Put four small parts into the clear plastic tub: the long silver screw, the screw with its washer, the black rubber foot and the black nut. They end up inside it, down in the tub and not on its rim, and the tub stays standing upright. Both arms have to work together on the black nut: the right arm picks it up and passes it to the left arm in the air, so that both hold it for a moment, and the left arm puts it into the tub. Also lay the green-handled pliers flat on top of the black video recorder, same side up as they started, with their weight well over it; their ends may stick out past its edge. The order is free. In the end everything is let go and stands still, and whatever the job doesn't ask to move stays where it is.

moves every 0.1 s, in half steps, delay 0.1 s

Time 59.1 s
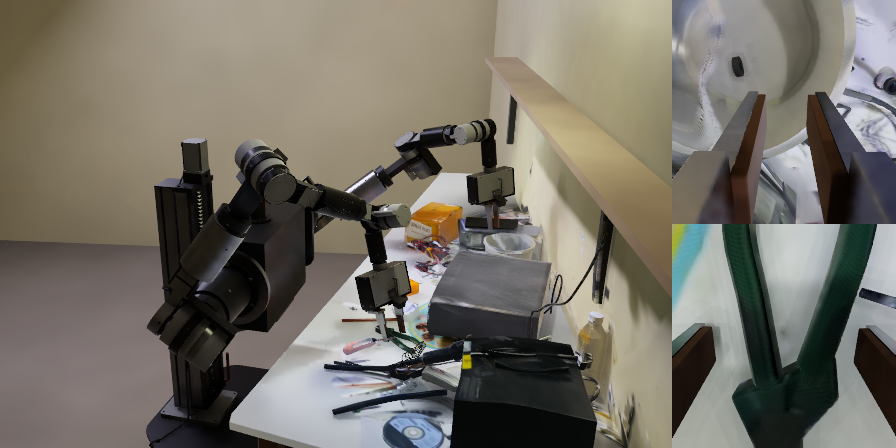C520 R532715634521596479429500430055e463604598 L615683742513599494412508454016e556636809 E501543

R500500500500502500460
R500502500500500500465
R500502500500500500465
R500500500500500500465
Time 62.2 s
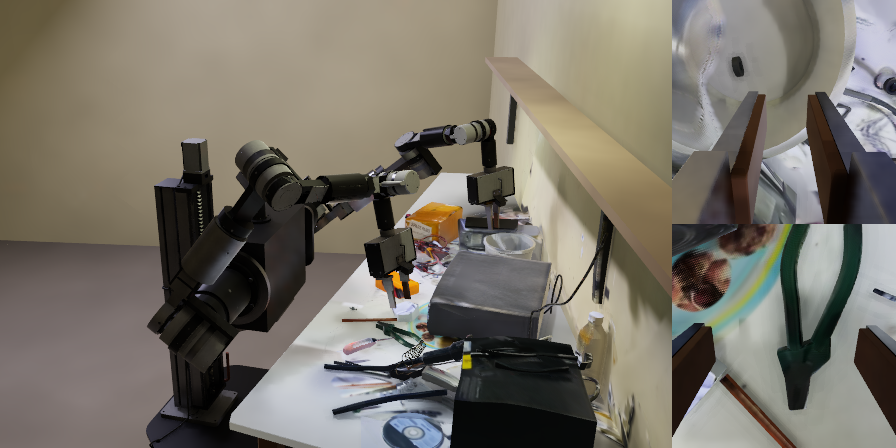C520 R536696642519597484436500424055e466606593 L615683742513599494412508454016e556636809 E501543

R495516497
R495514497502504501500e513510484
R495516497e514512482
R495516497502502501500
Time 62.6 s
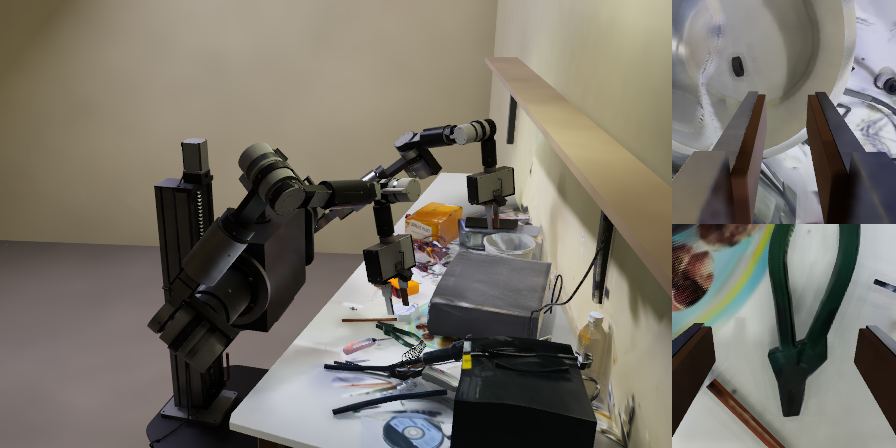C520 R534700641517597485434500425055e468607591 L615683742513599494412508454016e556636809 E501543

R493516498503502503500
R495514497
R498512499500504502500
R498510499
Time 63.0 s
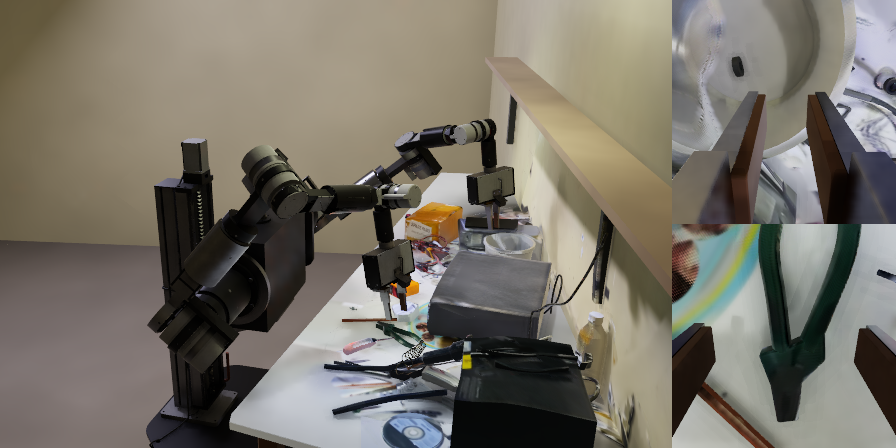C520 R533703640515598486433500426055e469608589 L615683742513599494412508454016e556636809 E501543

R496510499
R495510497502502501500
R497508497e509508487
R500506498
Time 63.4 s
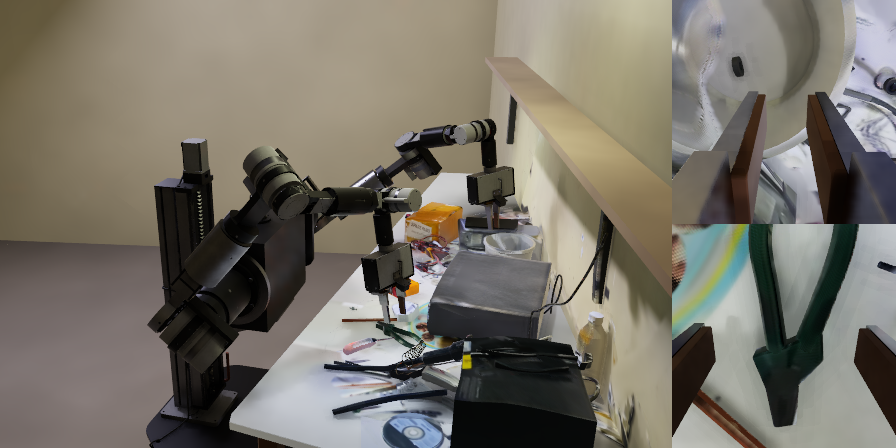C520 R533705640514598487431500427055e470609588 L615683742513599494412508454016e556636809 E501543

R498506500
R498506499
R498506499500502502500
R500506498
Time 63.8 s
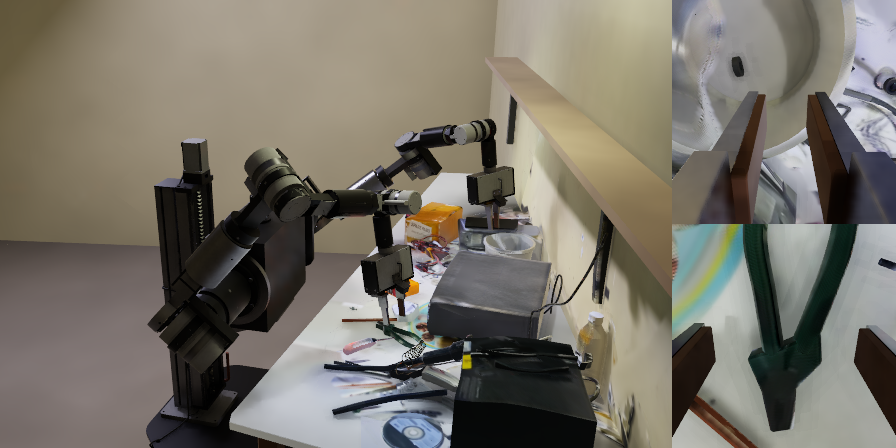C520 R532706640514598487431500427055e471609587 L615683742513599494412508454016e556636809 E501543

R500504500
R498504500
R498506499
R500504498502502500500e508506490
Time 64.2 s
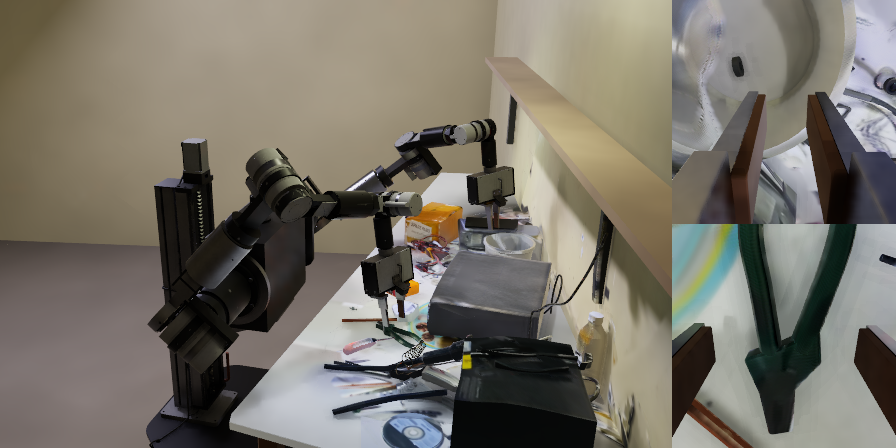C520 R532707640513598487431500428055e471610587 L615683742513599494412508454016e556636809 E501543

R500504498e507508488
R498504500
R498504500
R498506499500502502500
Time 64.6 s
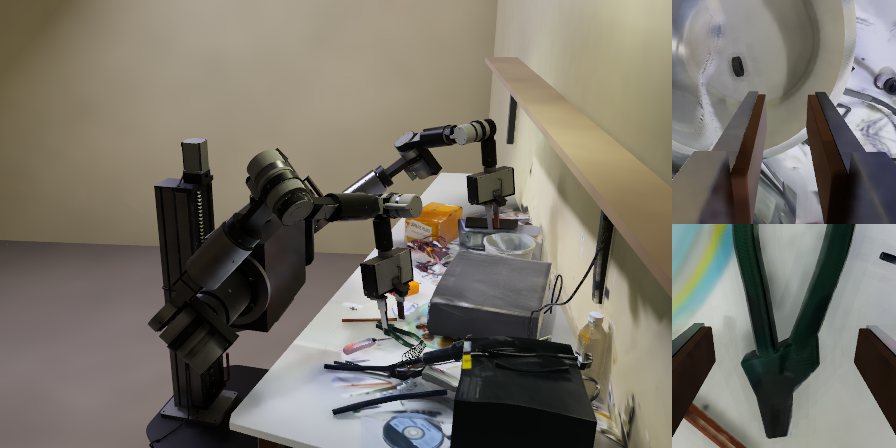C520 R532708639513598488430501428055e472611585 L615683742513599494412508454016e556636809 E501543

R500504498
hold
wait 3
R502514500e506504500
R505540497500502500500e516512500
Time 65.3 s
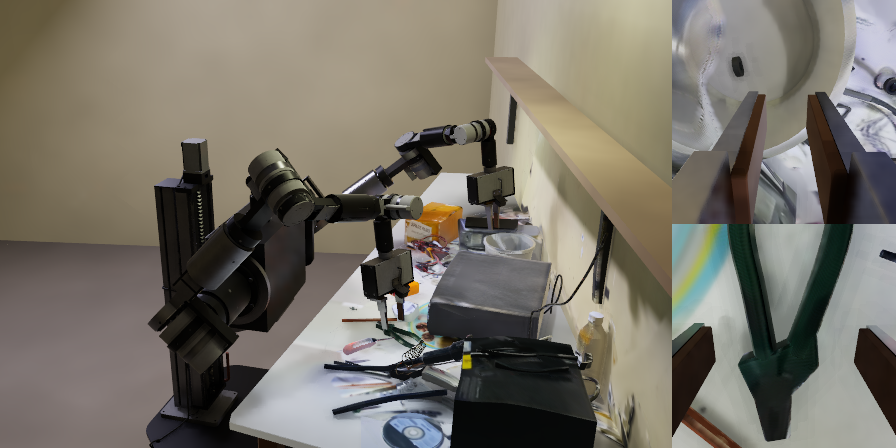C520 R532709639512599488430500429055e473611585 L615683742513599494412508454016e556636809 E501543

R505546495e516514500
R501522496e508508500
R500504498
hold
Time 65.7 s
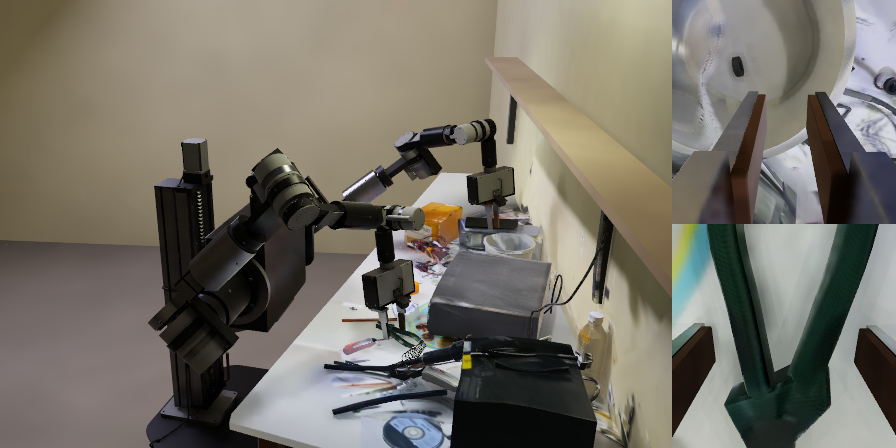C520 R532715638512599488429500430055e475613585 L615683742513599494412508454016e556636809 E501543

hold
hold
R500500500500502500460
R500500500500502500460
R500500500500500500463
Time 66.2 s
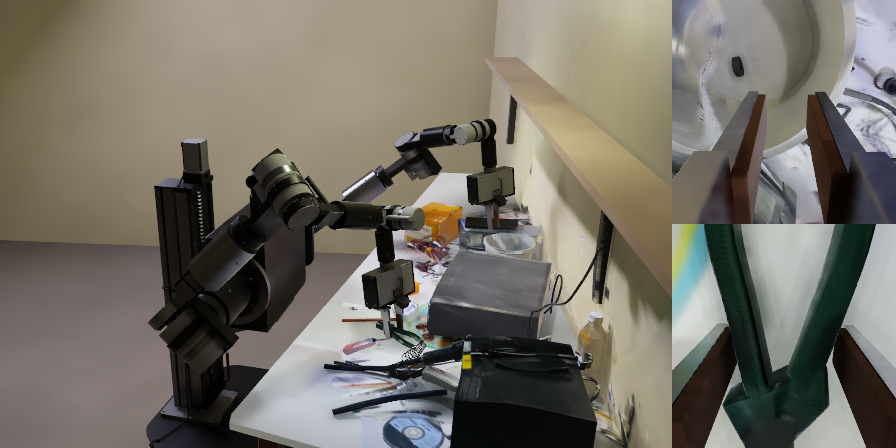C520 R532715638512599488429500430038e475613585 L615683742513599494412508454016e556636809 E501543

R500500500500500500463
R500502500500500500463
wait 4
R497472505
R494442510
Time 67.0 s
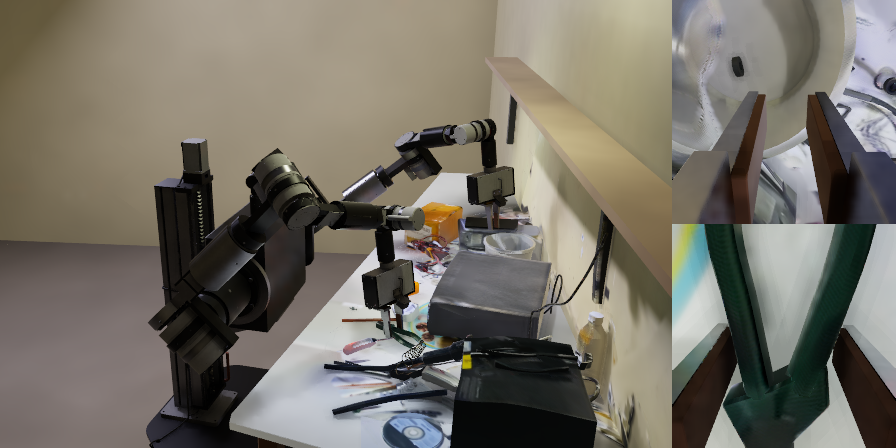C520 R532714639512599488429500430037e475612585 L615683742513599494412508454016e556636809 E501543

R493414512500494500490
R491396513500490500490
R491390506501488498490
R494388500501486498490
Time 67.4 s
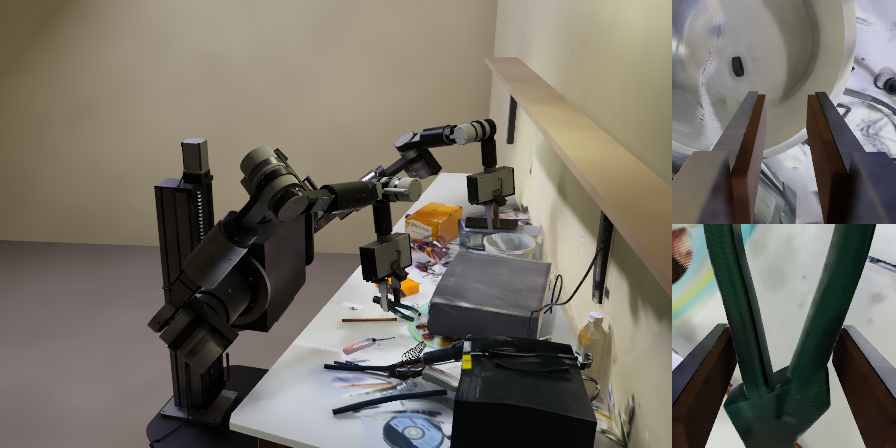C520 R530695641512599488432499426037e469608586 L615683742513599494412508454016e556636809 E501543

R498436499500492500490
R500486502
hold
hold
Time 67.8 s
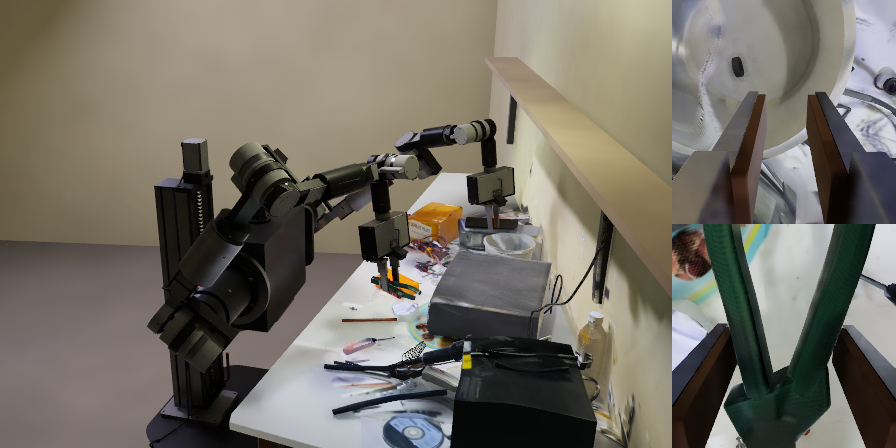C520 R529684640513599489436500423037e466606586 L615683742513599494412508454016e556636809 E501543

hold
R507498504500496498490e506504499
R529492515499488496490e522514505
R556486527499476494490e544528511
R578484538498468492490e561544520
R593482542498466490490e572556525
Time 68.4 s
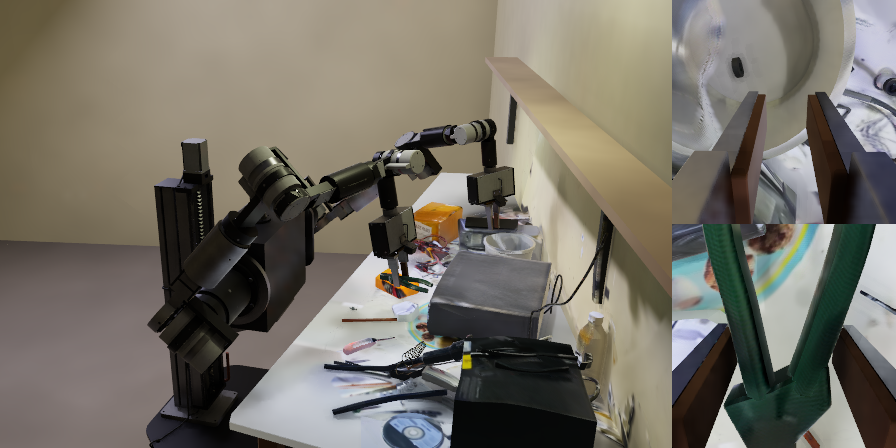C520 R538682644518598490447501415037e472611588 L615683742513599494412508454016e556636809 E501543

R599486541500468492490e578568530
R597496533501470496490e576576532
R592510520500474502490e573580535
R580526506501482506490e563580537
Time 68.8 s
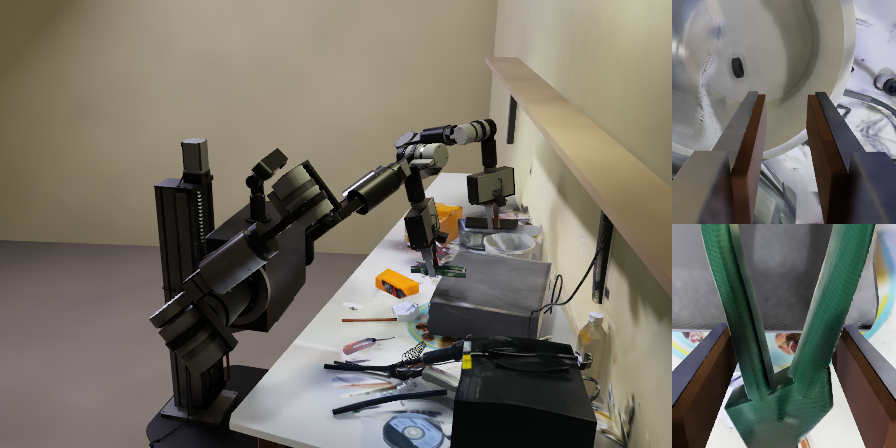C520 R560679651525597494469502405037e488625594 L615683742513599494412508454016e556636809 E501543

R564538498501486510490e552574532
R546544492501490512490e541564531
R529542493502494510490e528548520
R513528495502496508490e516528513
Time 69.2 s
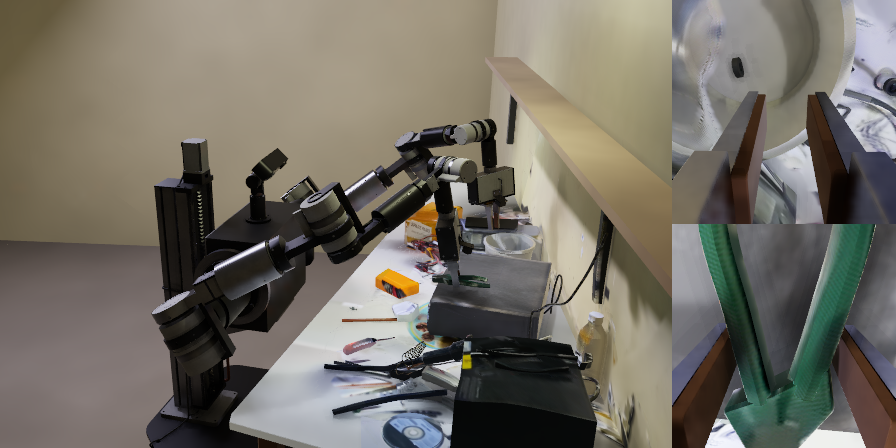C520 R572687650519598496479500402037e498639600 L615683742513599494412508454016e556636809 E501543

R504510499e506512509
hold
hold
hold
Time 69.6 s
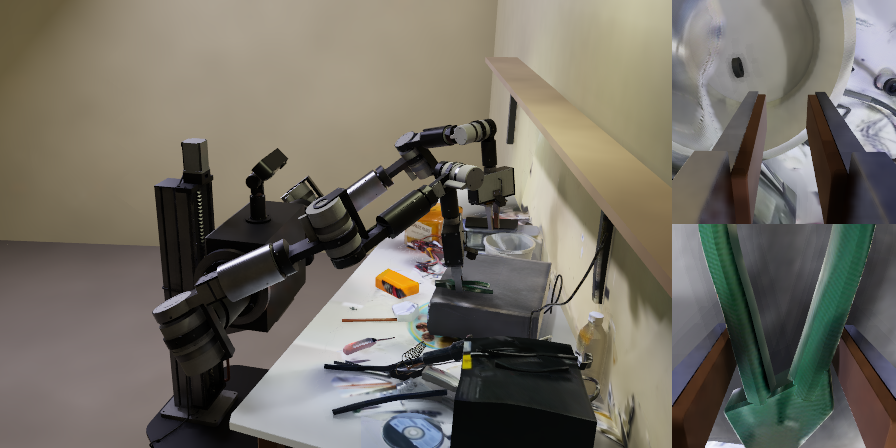C520 R573689650517599497480501402037e500642601 L615683742513599494412508454016e556636809 E501543

hold
R500504498
R500504498498500499490
R500504500
R500504500
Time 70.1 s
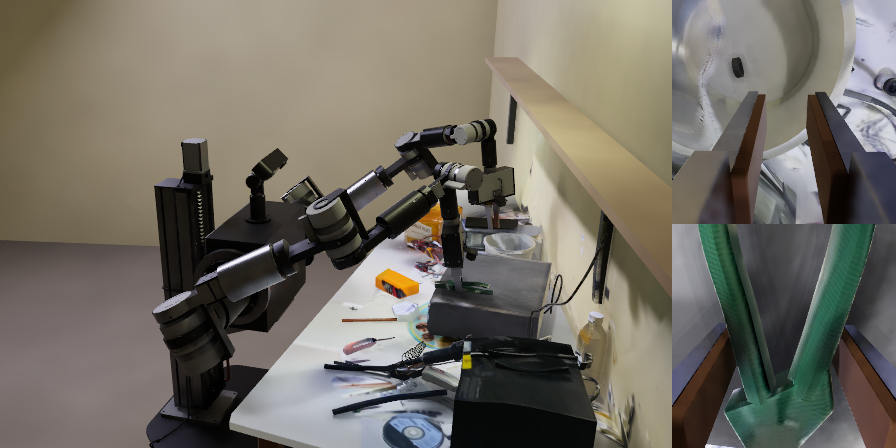C520 R573689649517598496480500402037e500642601 L615683742513599494412508454016e556636809 E501543

R500504500
R500504500
R500506500
R500506498
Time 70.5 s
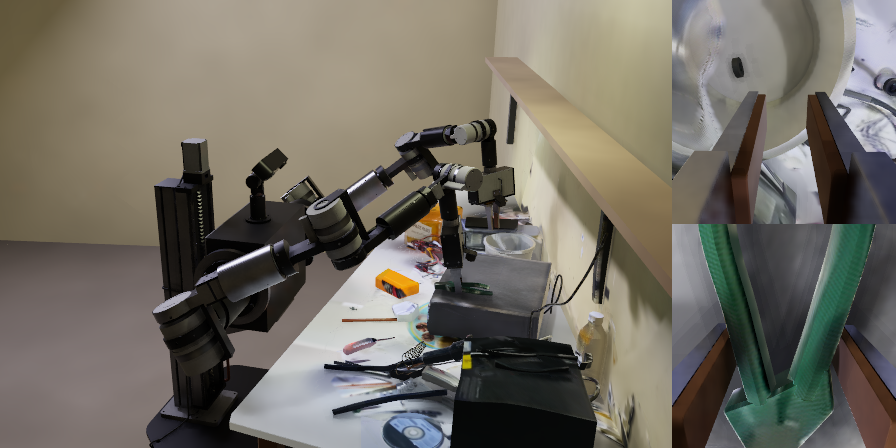C520 R573690650517598496480500402037e500642601 L615683742513599494412508454016e556636809 E501543

R500504498
R502502500
R502502500
R500504500
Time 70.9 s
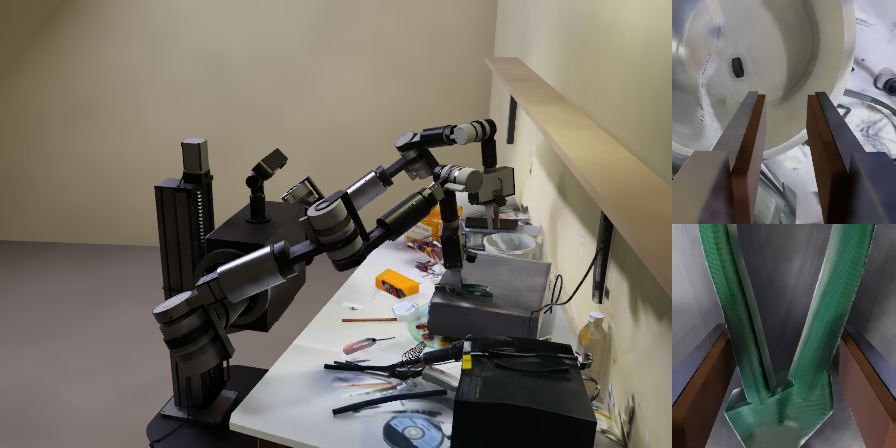C520 R573691649517598496480500402037e500643600 L615683742513599494412508454016e556636809 E501543

hold
hold
R500502500
Re506512500
R500504500e506512500
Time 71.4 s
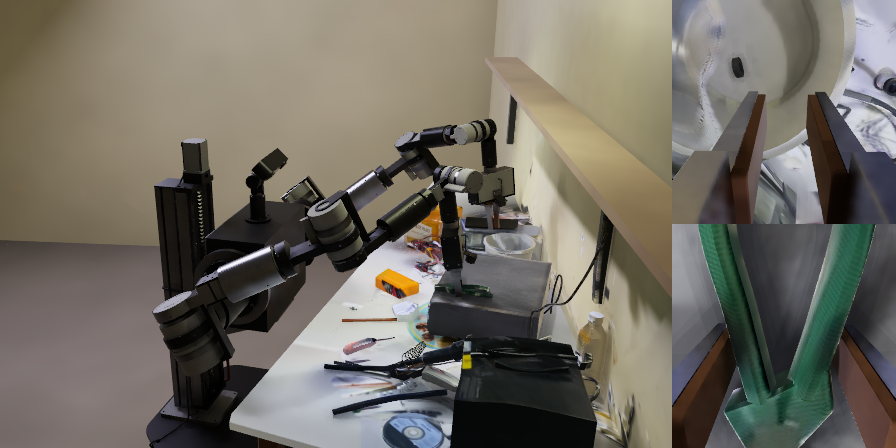C520 R573692649517598496480499402037e501643600 L615683742513599494412508454016e556636809 E501543

R500504502
R500500500
hold
R500498500
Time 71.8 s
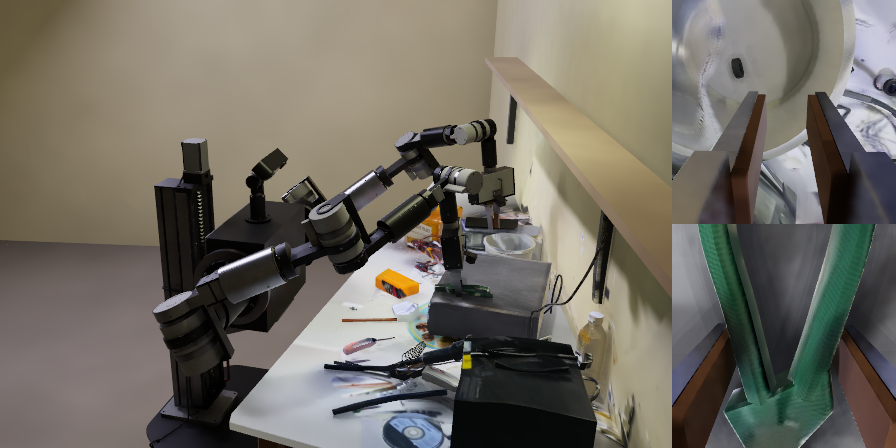C520 R573692649517598496480500402037e501644600 L615683742513599494412508454016e556636808 E501543

hold
hold
hold
hold
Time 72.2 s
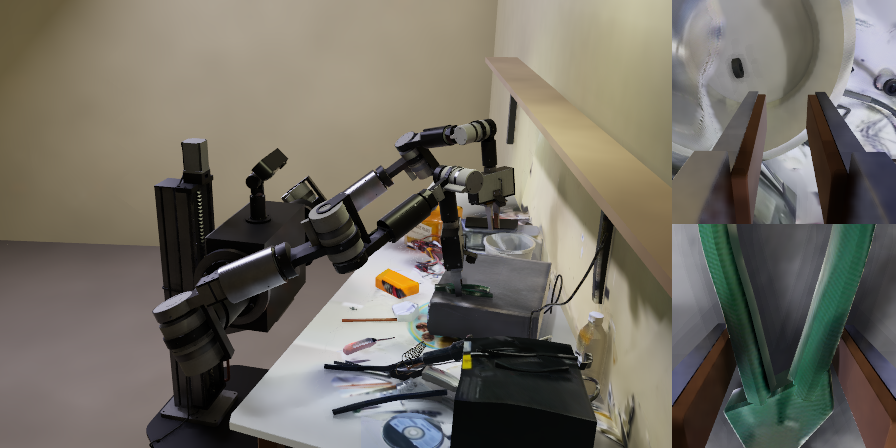C520 R573691649517598496480500402037e501644600 L615683742513599494412508454016e556636808 E501543

R500500500500500500519
R500500500500500500519
R500500500500500500513
hold
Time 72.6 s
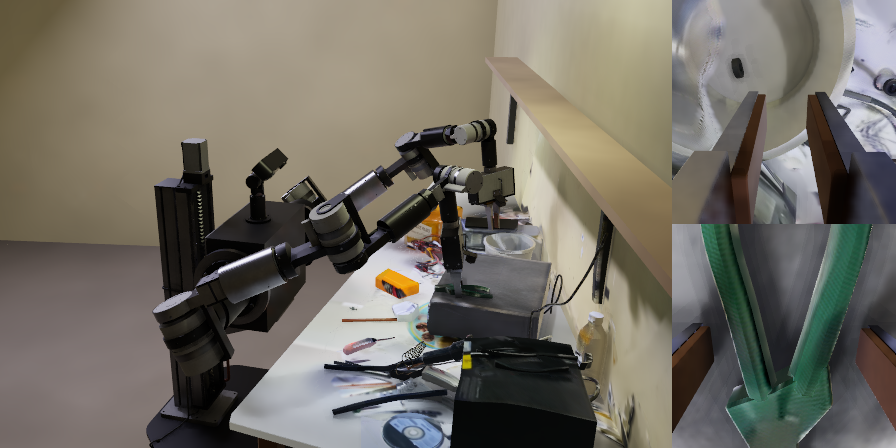C520 R573691649517598496480500402056e501644600 L615683742513599494412508454016e556636808 E501543

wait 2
R486470495
R471442491
R453426485
R439418481
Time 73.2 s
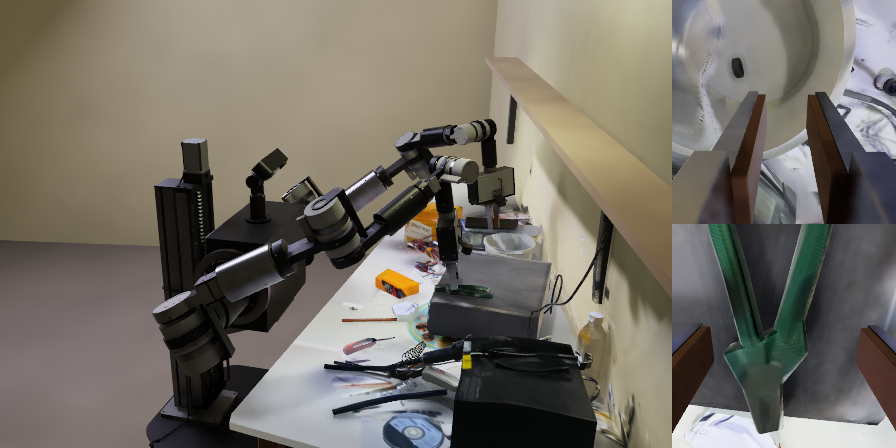C520 R568683648517598496480500402056e499640598 L615683742513599494412508454016e556636809 E501543

R437414479
R437416479
R437416479
R437416479
